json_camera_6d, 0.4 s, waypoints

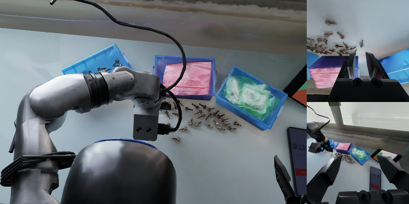R 261 95 679, -27 -80 53, 96 -25 12, 82. L -10 11 871, 2 23 97, -100 -8 4, 23. Camera 880, 0 -30 -95
{"right": {"position": [0.261, 0.095, 0.679], "rotation": [-0.030, -0.542, -0.840, 0.961, -0.247, 0.125], "gripper": 0.082}, "left": {"position": [-0.010, 0.011, 0.871], "rotation": [-0.086, 0.971, -0.225, -0.996, -0.079, 0.042], "gripper": 0.023}}

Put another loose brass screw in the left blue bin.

{"right": {"position": [0.261, 0.095, 0.679], "rotation": [-0.031, -0.542, -0.840, 0.961, -0.247, 0.124], "gripper": 0.082}, "left": {"position": [-0.015, 0.026, 0.905], "rotation": [-0.123, 0.965, -0.234, -0.992, -0.119, 0.032], "gripper": 0.023}}
